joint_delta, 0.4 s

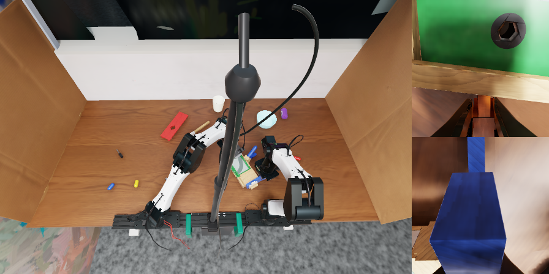R joints 1 75 44 -61 -2 65, 184 -245 70, -4 4 -100, -90 -43 2, 12. L joints -43 138 116 -58 8 102, 364 -107 32, 5 -21 -98, -57 80 -20, 14. Camera -184 42 995, 55 -2 -84, -2 -100 1

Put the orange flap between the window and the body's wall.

R500500500500500500498 L506492491500485497486
